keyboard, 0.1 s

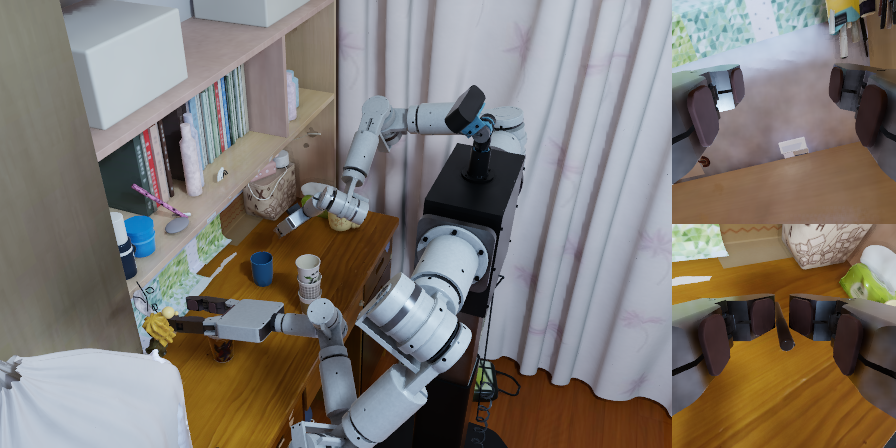R -163 1231 1782, -30 68 67, 79 -22 58, 16. L -423 1167 1287, -94 15 31, -34 -27 -90, 101. Base. Camera 1369, 0 56 83, 100 0 0

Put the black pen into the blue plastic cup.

R> a12 r15 s22 k4 q4 l3 x1 L> x1
